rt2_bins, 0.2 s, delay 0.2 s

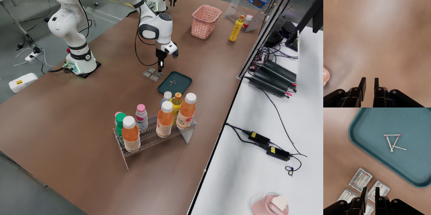R 482 -328 82, -3 0 -100, 56 -83 -2, 16. L 320 124 292, 4 -7 -100, -80 -60 1, 18. Camera 888 -1139 884, -24 54 -81, 87 49 6

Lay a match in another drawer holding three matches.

0 143 124 127 129 125 179 208 128 128 128 128 128 128 203
